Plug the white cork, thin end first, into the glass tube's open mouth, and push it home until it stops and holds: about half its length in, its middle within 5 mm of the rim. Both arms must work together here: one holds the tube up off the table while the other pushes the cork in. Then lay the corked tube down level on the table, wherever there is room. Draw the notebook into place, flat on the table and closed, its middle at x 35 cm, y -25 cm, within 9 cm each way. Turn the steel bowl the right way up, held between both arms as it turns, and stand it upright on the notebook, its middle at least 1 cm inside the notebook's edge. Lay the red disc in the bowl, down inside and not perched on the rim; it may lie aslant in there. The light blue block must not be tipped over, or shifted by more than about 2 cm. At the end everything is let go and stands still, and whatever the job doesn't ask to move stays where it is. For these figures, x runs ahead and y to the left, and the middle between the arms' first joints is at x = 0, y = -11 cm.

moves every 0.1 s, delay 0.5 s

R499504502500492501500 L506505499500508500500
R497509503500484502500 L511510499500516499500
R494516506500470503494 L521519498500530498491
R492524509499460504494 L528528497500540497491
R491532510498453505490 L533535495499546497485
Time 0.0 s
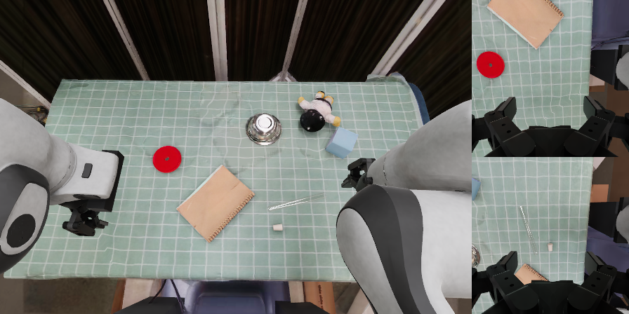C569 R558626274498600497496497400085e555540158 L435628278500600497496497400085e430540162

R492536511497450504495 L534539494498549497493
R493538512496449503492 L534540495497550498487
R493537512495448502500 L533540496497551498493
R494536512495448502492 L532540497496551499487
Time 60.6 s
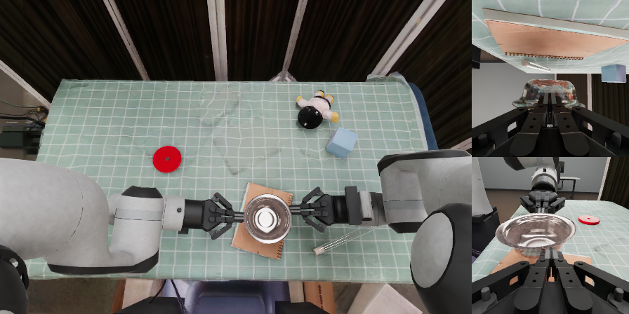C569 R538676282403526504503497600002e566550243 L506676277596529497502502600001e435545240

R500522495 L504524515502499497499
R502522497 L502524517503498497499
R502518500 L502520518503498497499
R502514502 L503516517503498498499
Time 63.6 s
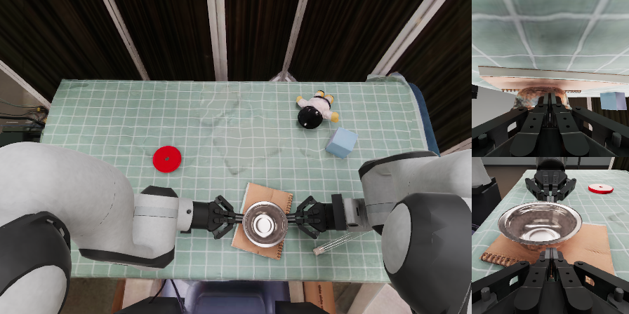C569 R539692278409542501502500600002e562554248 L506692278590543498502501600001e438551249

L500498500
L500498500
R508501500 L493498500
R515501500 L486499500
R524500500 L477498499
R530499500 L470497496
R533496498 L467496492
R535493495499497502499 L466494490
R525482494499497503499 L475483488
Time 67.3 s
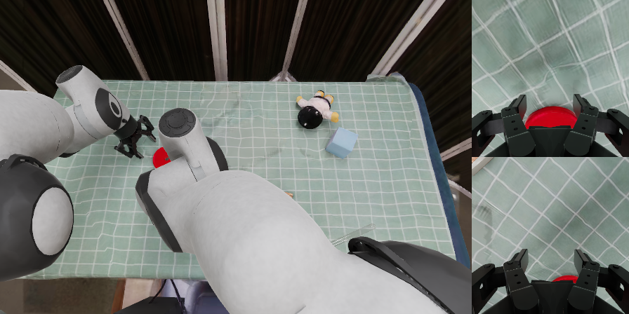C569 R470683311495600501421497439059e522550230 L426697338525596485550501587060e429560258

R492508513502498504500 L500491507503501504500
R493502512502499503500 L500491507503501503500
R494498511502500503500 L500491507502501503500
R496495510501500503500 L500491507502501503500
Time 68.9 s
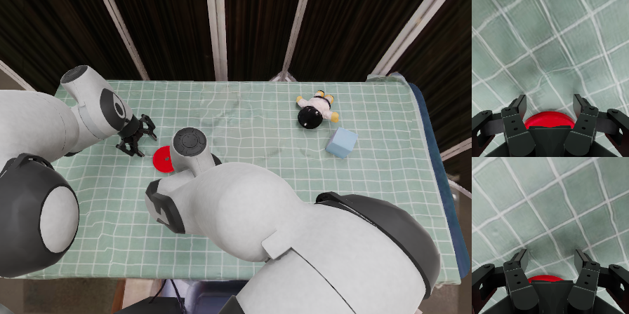C569 R461699317481598511449500414060e520561243 L426698340522597487552500586060e430561259

R499495505 L502497497
R499495505 L501498496
R499495505 L500500495
R499495505 L500500495
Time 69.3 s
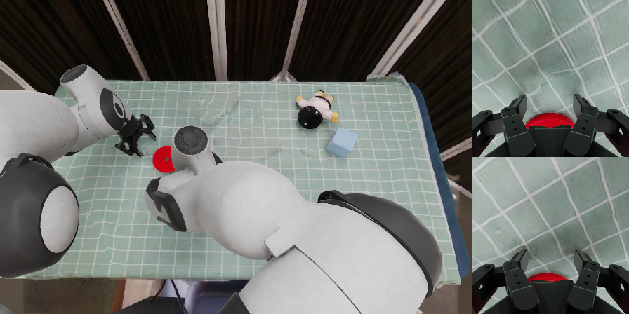C569 R461698318480597511449499414060e521561243 L425698340521597487552500586060e430561259

R500495505 L500500494
R500496503 L500500495
R500498501 L500500495
R500498500 L500500495
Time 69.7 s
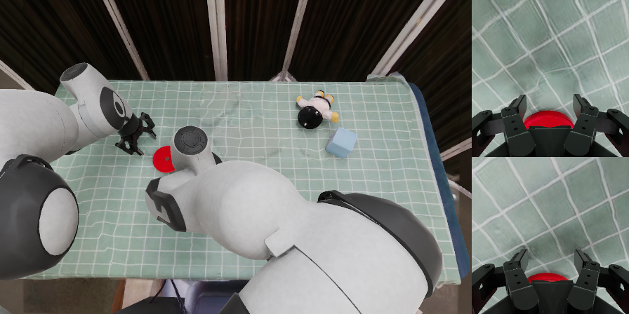C569 R460698318480597511449499414060e521561243 L425697341521597488551500586060e431560258

L500500495
L500500495
R497502501 L504503493
R493505504 L507505492
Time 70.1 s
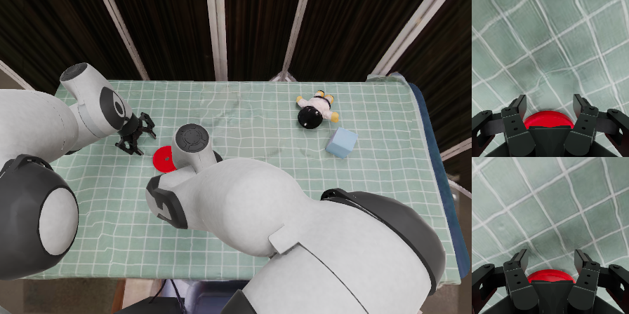C569 R460697319479597511449499414060e522561243 L425697341521597488551500586060e431560258

R490509506 L510506492
R488512507 L511507493
R488513507 L512507495
R488513507 L511506496
R490510506 L510504497
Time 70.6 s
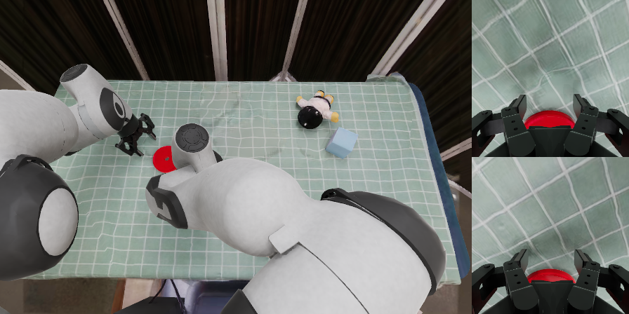C569 R460697319479597511449499414060e521561244 L425697340521597487551500586060e431560258

R491506504 L509502498
R490505504 L510501498
R488506504 L512501497
R488507503 L513501497
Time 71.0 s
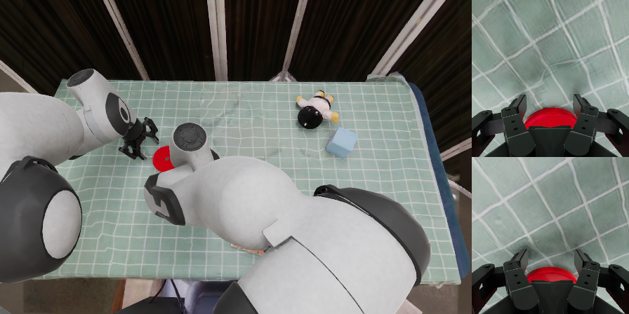C569 R458699321478597511450499414060e520563245 L428699337520597487552501586060e432560258

R489507503 L513501497
R489506503 L514501497
R489506503 L514500497501498498500
R489506503 L514500497501498498500
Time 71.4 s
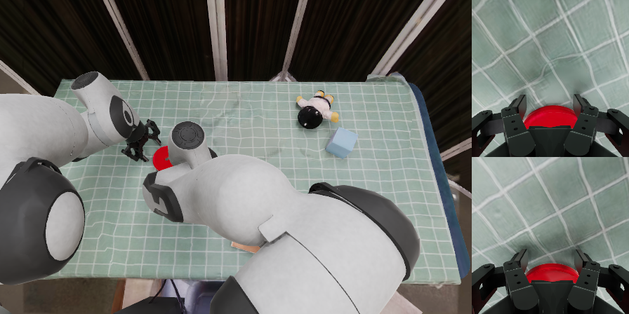C569 R456700323478597512450499414060e520565246 L429700336519597486552502585060e433560258

R488505504 L516501494500498497500
R487505506 L517502492500499497500
R485505507 L519502491500499497500
R485505507 L519502491499499496500
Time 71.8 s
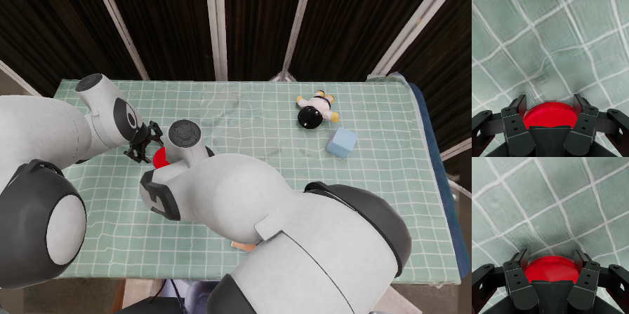C569 R454700324477597512450499413060e519566247 L431700335518597486552502585060e434559258

R485504507502502498500 L520502490499499496500
R485504507502502499500 L519502490498500496500
R485504507502502499500 L520502490498500496500
R486504507 L520502490498500496500
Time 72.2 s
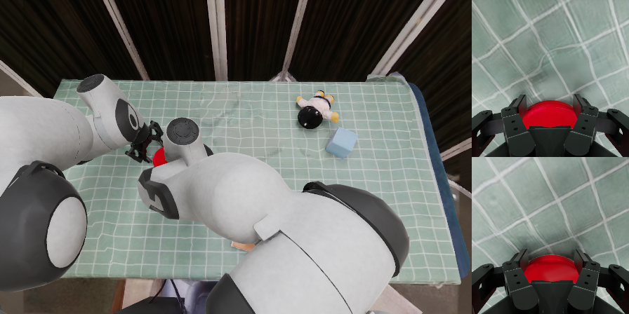C569 R453700324477597510451498413060e518566247 L432700335518598488551501586060e434559257

R486504507 L520502490498500496500
R486504507 L520502490498500496500
R486504506 L520502490498500496500
R486504506 L520502490498500496500
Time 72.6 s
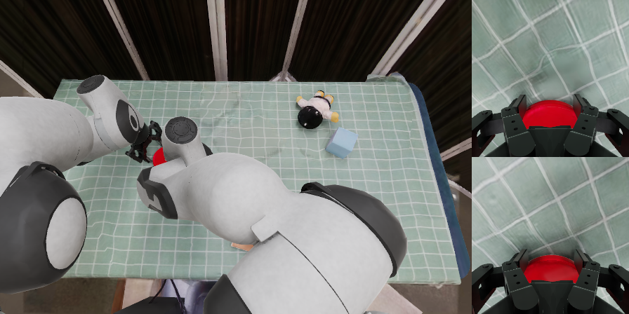C569 R453700324478597510450498413060e518567247 L432700336517598489550501586060e434559257

R486496506 L520495490498500496500
R486487506 L520488490498501495500
R488468505 L521473489498501495500
R489450504503501500500 L522459488497501495500
R497435497504501501500 L530447481496501494500
R505426490505501503500 L537441475495501493500
R517434481505500503500 L548450465494500492500
R525445475505499504500 L556463458494499492500
R526458474504499505500 L555477458493498493500
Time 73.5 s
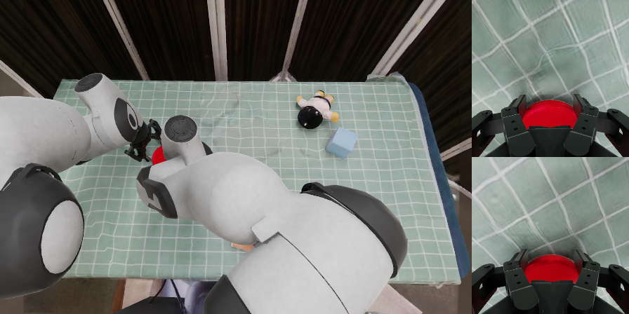C569 R453698325478597510450497413060e518565246 L432697336518598490550500587060e434557255

R528470474504497506500 L557489456493497492500
R530477474505496506500 L559496456494496492500
R528481477506496506500 L557500459494495491500
R530482478506495505500 L558501459495494491500
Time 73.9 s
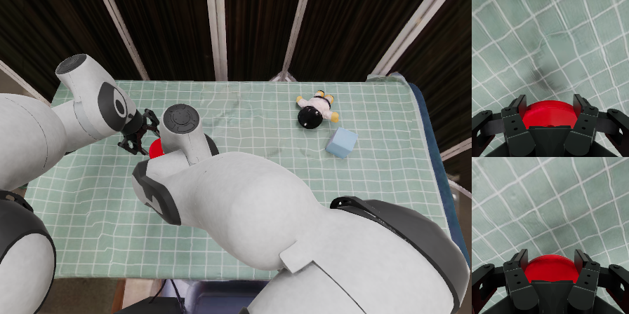C569 R456683323477597512450499413060e524556240 L435680335521597490550498587060e434549246

R530482478506493505500 L559501459496492491500
R528482480506493505500 L556501461496492491500
R529482479506492505500 L557500460497492491500
R529482478505492505500 L558499460497491492500
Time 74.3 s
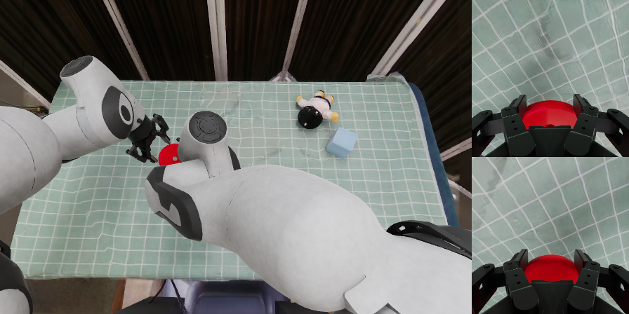C569 R467678315473596511454497411060e532548233 L446675326524596487547500588060e435544238

R526482480505492504500 L555498462497491492500
R527483479504492503500 L556497461498491493500
R527483477503491502500 L557497460498491494500
R525483478503491502500 L554497462498491494500
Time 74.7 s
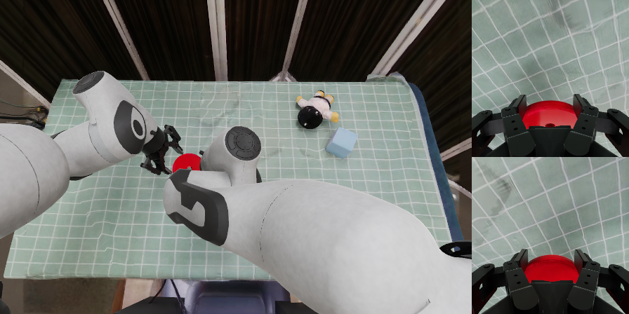C569 R478679307467594511460497408060e539543229 L456676317529595486540501592060e437541233

R526483476502491502500 L555496461498491495500
R526483475502491502500 L556496461498491495500
R524483477501492502500 L553496463498492496500
R525484476501492502500 L555495463498492496500
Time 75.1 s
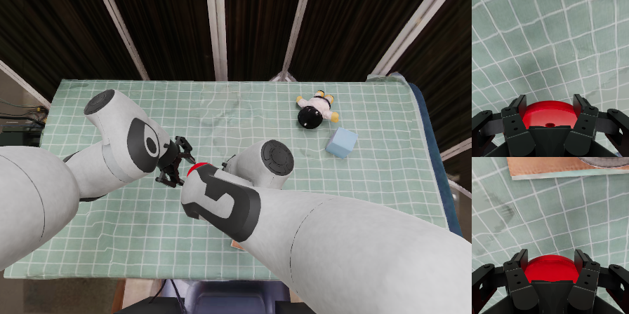C569 R488678302464592511467498406060e543540225 L466676310534593488533500594060e438539229

R526484475501492502500 L556495463498492496500
R524484476500493503500 L554495465498493496500
R525485474500494503500 L555495465499494496500
R526485473500495503500 L556494465499495496500
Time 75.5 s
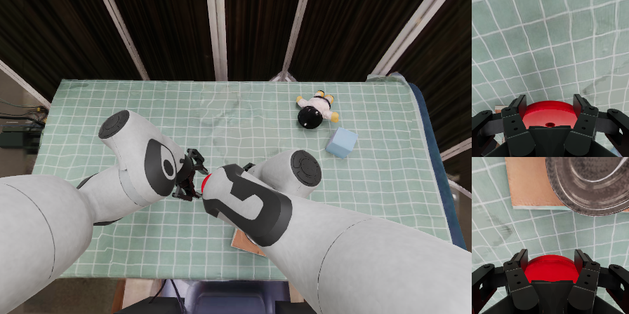C569 R501678294462592509477500403060e546537217 L478676300536593492523500597060e439537222

R524485474500495503500 L554494467499496497500
R524487474500497503500 L554496467499497497500
R522488475500498503500 L552497469498498496500
R519490476500498503500 L549498472498499496500
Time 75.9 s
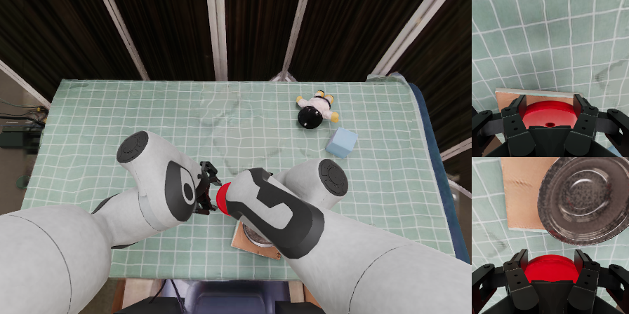C569 R512678288462592506485500401060e548535211 L488676291537593495515500599060e441536217

R512490480500499503500 L542498476498499496500
R507494484 L537502480498499497500
R503497487 L533505484498500497500
R500499489 L531507486498500497500
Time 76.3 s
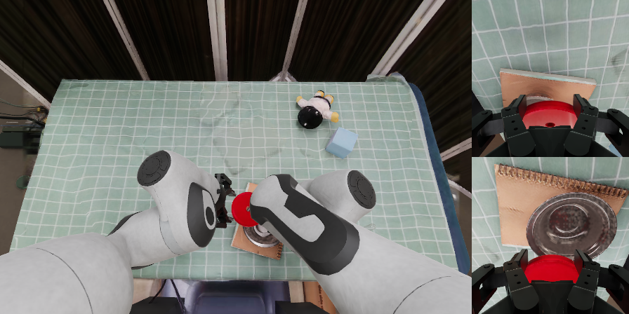C569 R522678281462592504489500401060e550534204 L499676283537593497510499599060e443535214

R500499491 L530509488498500497500
R499499493 L529510489498500497500
R497501494 L528512491498501497500
R496503496 L526514493498501497500
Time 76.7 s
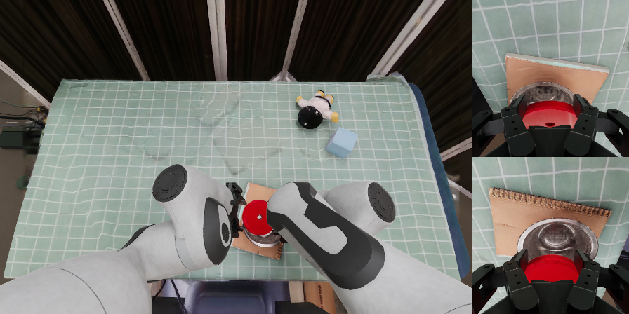C569 R529679276462592504490501400060e551533200 L506676278538593498509499600060e445535212

R495505497 L525516494498501497500
R494505498 L524516495498502497500
R493504498 L524514496498502497500
R493502499 L524512497498502497500
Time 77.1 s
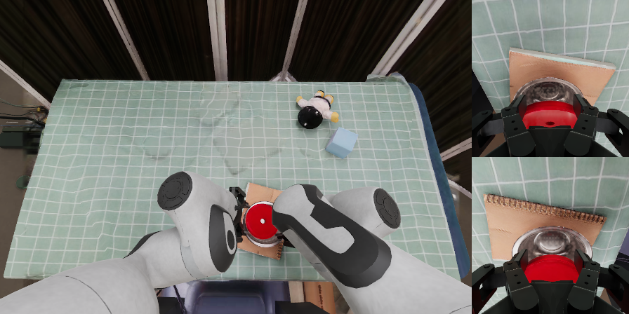C569 R531680274461592504491501400060e551533200 L508677276538592498508499600060e446535212

R494500501 L525510498498502497500
R494499501 L525508499498502497500
R494499502 L525508499498502497500
R494499502 L525508499498502497500
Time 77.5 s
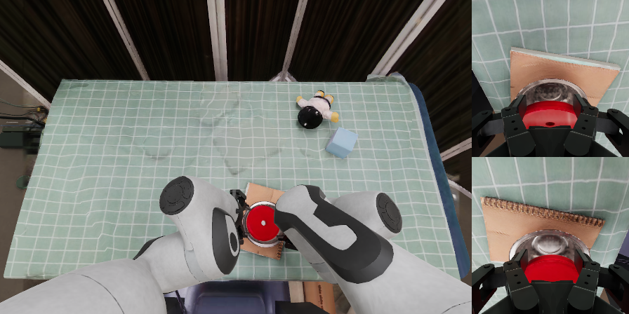C569 R532682273461592505491501400060e552533200 L508679275538592498508499600060e447536213

R494499502 L525508499498502497500
R494499502 L525508499498502497500
R496503503 L527512500498502497500
R499507503 L530516501498502497500
R500511504 L531519501498502497500
R500513504 L531522502498502497500
R498512504 L529520502498501497500
R496510505 L527518502498501497500
R496507505 L522515503498501497500
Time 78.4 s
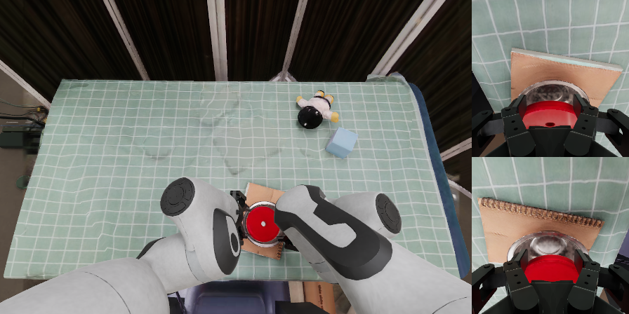C569 R532682272460592505491501400060e552533202 L508680274538593498508499600060e447536214

R498505504 L519512503498501496500
R500504504 L515512502498501496500
R504505503 L511512503498502497500
R506505503 L509513503498502497500
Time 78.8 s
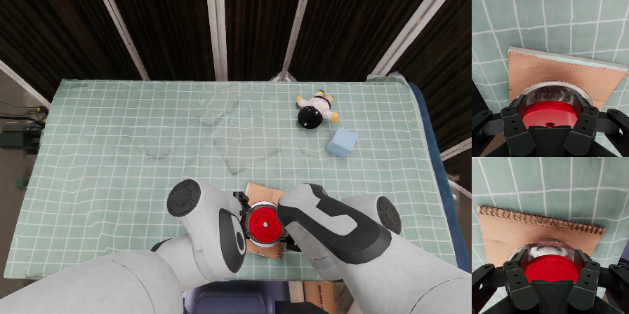C569 R534685272461592505491501400060e552534205 L510683274538593498508499600060e450537217

R508506502 L506514504498501497500
R509505501 L503512504498501497500
R511505499 L501510505498500497500
R518500497 L494504506498500497500
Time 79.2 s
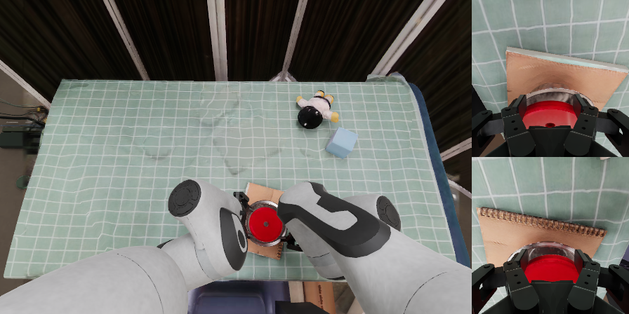C569 R534686272461592505491502400060e552534207 L510684274538592498508499600060e451538218

R524496495497499501500 L487498506498500497500
R531484494497499501500 L478486506498500497500
R536472493497499501500 L472473506499501497500
R536460492 L469460505499501497500
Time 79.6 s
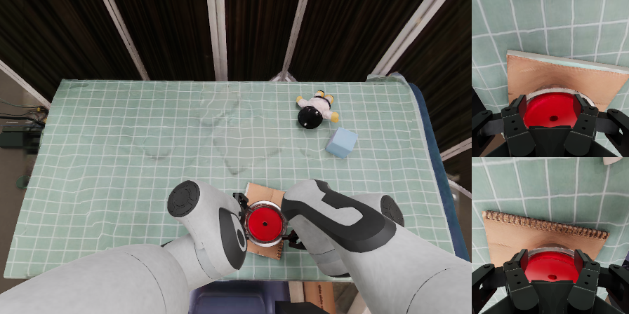C569 R536686274460592506490502401060e553534207 L509685274538592498509499600060e451538219

R534453491 L468452502500500497500
R527456489 L474455500
R521464486 L479461498
R512478484 L488475497
